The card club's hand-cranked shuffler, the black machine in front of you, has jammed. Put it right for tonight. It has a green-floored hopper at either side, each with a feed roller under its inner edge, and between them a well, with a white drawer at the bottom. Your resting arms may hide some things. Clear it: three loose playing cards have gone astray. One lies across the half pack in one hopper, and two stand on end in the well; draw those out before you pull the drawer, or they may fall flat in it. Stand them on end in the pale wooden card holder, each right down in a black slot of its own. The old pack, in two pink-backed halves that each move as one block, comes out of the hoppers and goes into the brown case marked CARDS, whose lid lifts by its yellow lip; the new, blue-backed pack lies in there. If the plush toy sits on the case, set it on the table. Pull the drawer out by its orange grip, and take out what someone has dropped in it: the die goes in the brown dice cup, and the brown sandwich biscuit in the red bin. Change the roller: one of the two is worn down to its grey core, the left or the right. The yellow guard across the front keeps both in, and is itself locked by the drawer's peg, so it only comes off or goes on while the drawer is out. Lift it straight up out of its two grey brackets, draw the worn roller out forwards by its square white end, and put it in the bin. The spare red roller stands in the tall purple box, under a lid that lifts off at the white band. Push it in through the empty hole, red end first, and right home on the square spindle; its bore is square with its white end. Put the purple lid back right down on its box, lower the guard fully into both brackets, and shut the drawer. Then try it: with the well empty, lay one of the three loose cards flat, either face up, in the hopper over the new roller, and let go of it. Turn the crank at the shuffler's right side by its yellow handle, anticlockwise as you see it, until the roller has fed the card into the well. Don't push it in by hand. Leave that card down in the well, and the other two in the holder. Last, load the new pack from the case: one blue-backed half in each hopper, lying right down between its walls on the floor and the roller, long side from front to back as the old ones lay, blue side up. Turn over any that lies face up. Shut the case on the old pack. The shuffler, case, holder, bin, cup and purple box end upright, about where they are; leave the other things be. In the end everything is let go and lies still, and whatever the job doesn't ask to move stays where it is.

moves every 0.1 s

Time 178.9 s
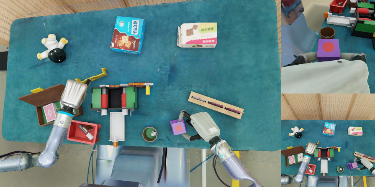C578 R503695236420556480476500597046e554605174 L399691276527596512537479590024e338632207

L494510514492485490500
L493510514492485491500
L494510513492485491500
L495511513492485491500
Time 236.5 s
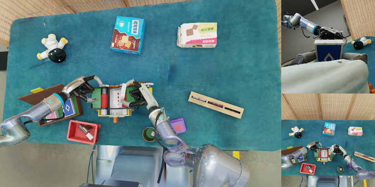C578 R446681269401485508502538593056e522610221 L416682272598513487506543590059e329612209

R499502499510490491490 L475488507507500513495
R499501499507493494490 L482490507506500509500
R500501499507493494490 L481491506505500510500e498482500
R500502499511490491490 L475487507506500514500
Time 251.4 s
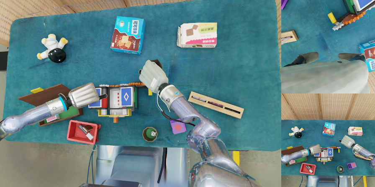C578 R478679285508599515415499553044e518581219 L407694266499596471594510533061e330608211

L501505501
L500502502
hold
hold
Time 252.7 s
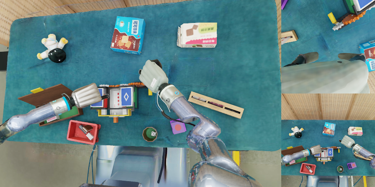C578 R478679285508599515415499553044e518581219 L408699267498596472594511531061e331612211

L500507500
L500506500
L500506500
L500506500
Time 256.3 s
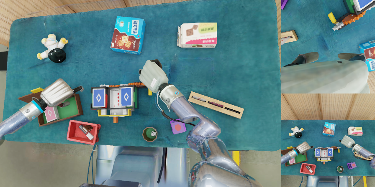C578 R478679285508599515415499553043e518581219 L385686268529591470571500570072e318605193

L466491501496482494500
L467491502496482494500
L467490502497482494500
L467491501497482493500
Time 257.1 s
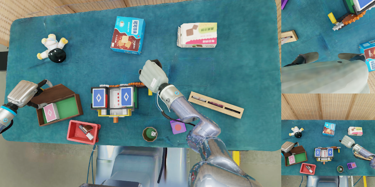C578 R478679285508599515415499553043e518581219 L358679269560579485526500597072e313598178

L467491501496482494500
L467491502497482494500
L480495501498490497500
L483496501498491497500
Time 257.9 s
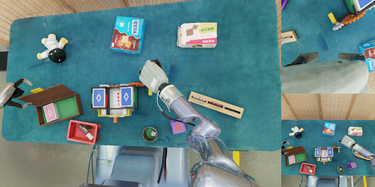C578 R478679285508599515415499553043e518581219 L341675269571570501494505600072e313591175

L496509500e500503503
L496509500e500503504
L494508500499500503500
L497507501
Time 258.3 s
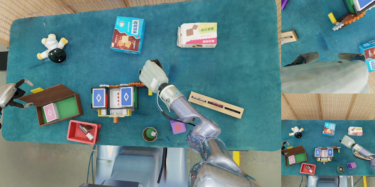C578 R478679285508599515415499553043e518581219 L340678270571570502492506599072e313593176

L498506501e499509499
L497507500500499500500
L499505500500497498500
L498503500
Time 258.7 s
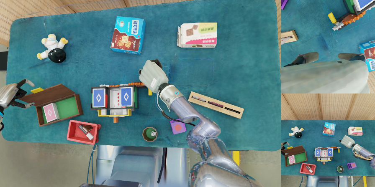C578 R478679285508599515415499553043e518581219 L339681270571570503490506599072e312596175

hold
hold
hold
L500511500
L501522499
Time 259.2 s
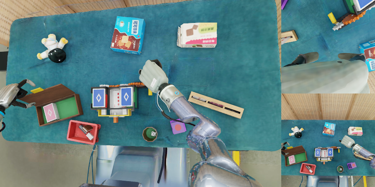C578 R478679285508599515415499553043e518581219 L339683270571570503490506599072e312598175

L505513486498500499500
L507500474497500499500
L509495468496500500500
L509495466496500500500
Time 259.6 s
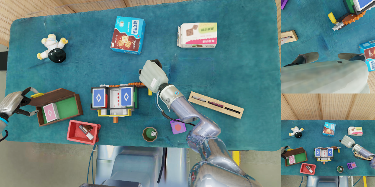C578 R478679285508599515415499553043e518581219 L343684259572569500490510599072e312597170

L506497477
L506501477497500500500
L508503470496500500500
L507504476497500500500
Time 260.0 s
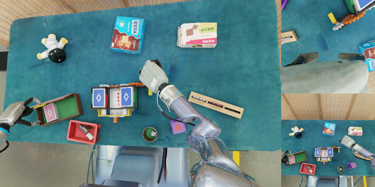C578 R478679285508599515415499553043e518581219 L345685249572569497490515598072e312593164

L506508478497500500500
L507512473496500500500
L507511478497500499500
L506514481497500499500
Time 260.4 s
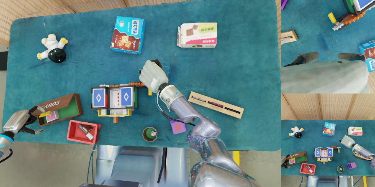C578 R478679285508599515415499553043e518581219 L348689240573569494490519598072e312595160

L507520478496500500500e500510494
L506516483
L505517487498501499500
L505520488497501499500
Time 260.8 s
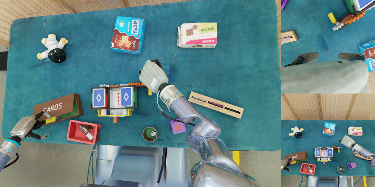C578 R478679285508599515415499553043e518581219 L350697233573568491491523597072e312599158

L504521487497500500500
L503512494
L501510496499499500500
L500511497498500500500
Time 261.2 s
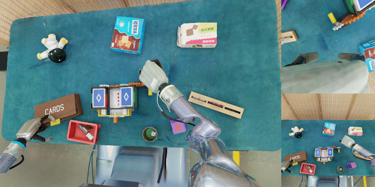C578 R478679285508599515415499553043e518581219 L351702230573568490490525596071e312604157

L500511497
L501509497
L502508497499500499500
L501505498e499501505
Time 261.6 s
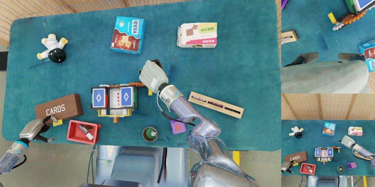C578 R478679285508599515415499553043e518581219 L351706229574567488490527596071e313607157

L501504499
L500505499
L499507499499500501500
L500506499
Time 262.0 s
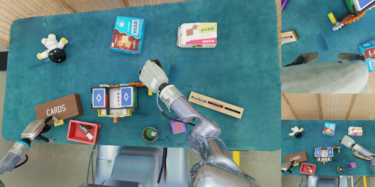C578 R478679285508599515415499553043e518581219 L351708229573567488490528595071e313607159

L500503500
hold
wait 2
L499489500
L499478500
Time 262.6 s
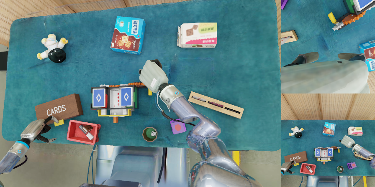C578 R478679285508599515415499553043e518581219 L351706228573567487490529595071e312605159

L488474512503502506494
L476476522505504511494
L473480526506504512500
L475485524506504512500
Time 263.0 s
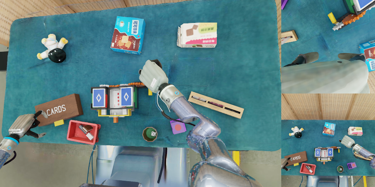C578 R478679285508599515415499553043e518581219 L343697236563577489492521597067e312597163

L479489519505504510500
L479489520505504510500
L477488522505504511500
L480488521505503509500
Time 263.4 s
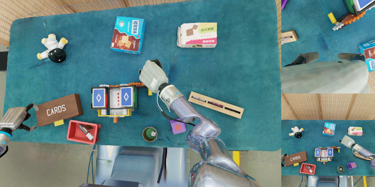C578 R478679285508599515415499553043e518581219 L334693245551586492495513599067e312595165

L481489519505503509494
L482491517504503509494
L484491515504502507500
L488492512503502506500
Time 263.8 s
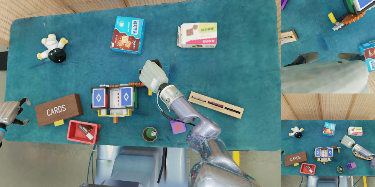C578 R478679285508599515415499553043e518581219 L327689251541591495497507600061e312595167

L492495508502502504500e500496506
L493496507502501503500
L492496506501501504500
L494497506501501503500
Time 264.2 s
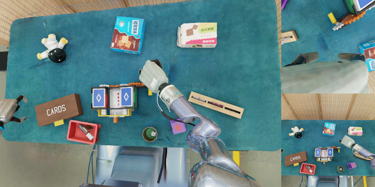C578 R478679285508599515415499553043e518581219 L325688254537593496498504600061e312594169

L494497505501501503500
L495497505501501503500
L496497505502501503500
L494497505502501502500
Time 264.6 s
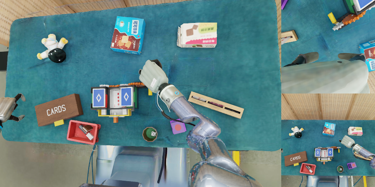C578 R478679285508599515415499553043e518581219 L323687256533594498499503600061e312594169

L496498503
L499499501
hold
hold
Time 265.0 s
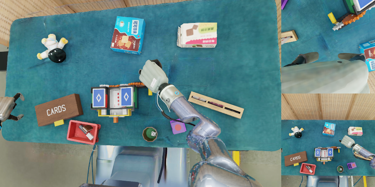C578 R478679285508599515415499553043e518581219 L322686256533594498500502600061e312594169

hold
hold
hold
hold
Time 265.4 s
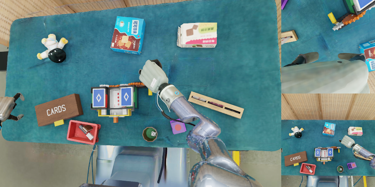C578 R478679285508599515415499553043e518581219 L322686256533594498500502600061e312594169

hold
hold
hold
hold
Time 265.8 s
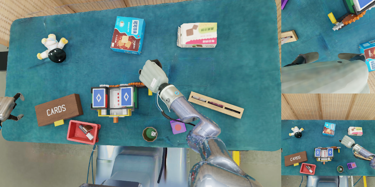C578 R478679285508599515415499553043e518581219 L322686256533594498500502600061e312594169

hold
hold
hold
hold
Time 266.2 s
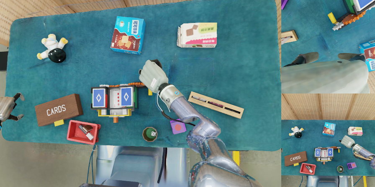C578 R478679285508599515415499553043e518581219 L322686256533594498500502600061e312594169

done
